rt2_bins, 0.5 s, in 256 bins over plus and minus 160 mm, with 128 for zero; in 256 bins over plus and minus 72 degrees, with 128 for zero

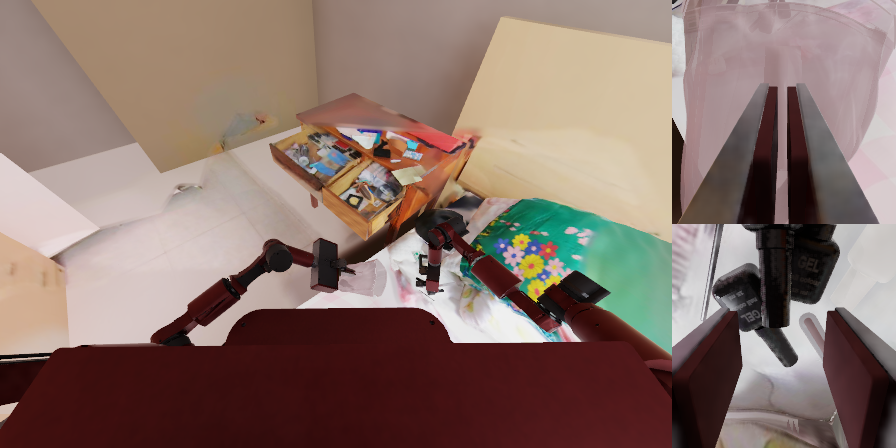R 497 -395 60, -9 -26 -96, 94 -35 0, 32. L 461 -47 220, 5 -79 -61, -100 1 -8, 3. Base. Camera 95 3 938, 63 0 -78, -1 -100 0

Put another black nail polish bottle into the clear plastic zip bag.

0 129 129 111 129 128 127 255 128 128 128 128 128 128 255 128 128 128
